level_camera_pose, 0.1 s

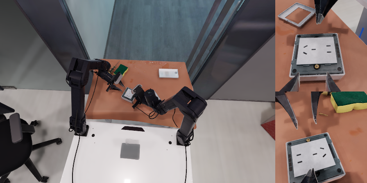R -6 902 441, -63 51 58, 68 1 73, 0. L -98 914 497, 76 52 -38, -45 1 -90, 30. Camera 979, 1 89 46, 100 -1 0
R499726360437551558568501573000 L476728374576552462455501410030

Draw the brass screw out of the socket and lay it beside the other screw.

R498726360437551558568501573000 L476728374577550462456500410030
